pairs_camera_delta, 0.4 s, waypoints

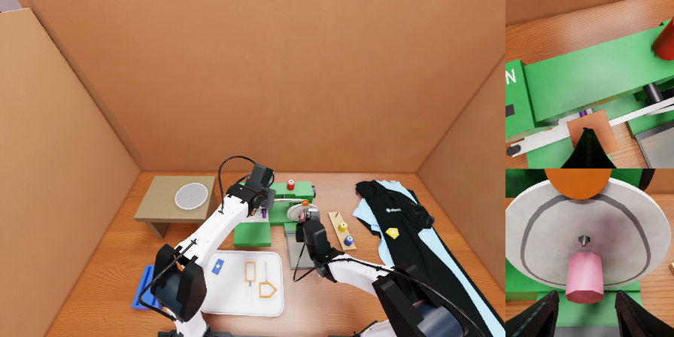R 214 217 820, 2 -31 95, 100 -2 -3, 43. L 44 105 772, 25 11 96, 94 21 -26, 0. Camera 863, -3 -70 -71

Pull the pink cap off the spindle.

R: position x=-2 y=-12 z=+11 rotation rx=+0.0 ry=-0.3 rz=-0.4 grip=+1 | L: position x=+0 y=+0 z=+0 rotation rx=+0.0 ry=+0.0 rz=+0.1
